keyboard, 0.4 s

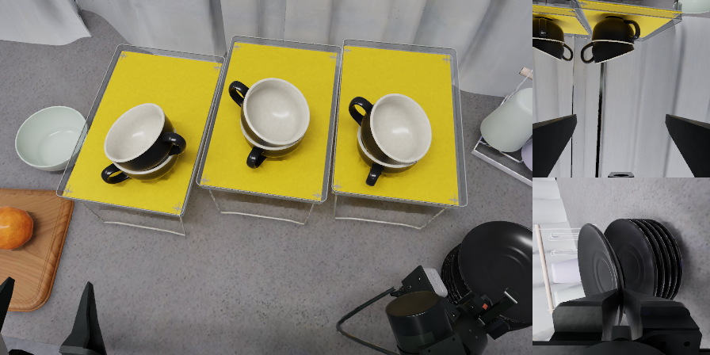R 301 631 100, 65 54 54, -41 84 -35, 5. L -244 462 87, 8 13 99, -99 7 7, 90. Camera 752, -2 90 43, 100 2 0

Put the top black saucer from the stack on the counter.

R> x5
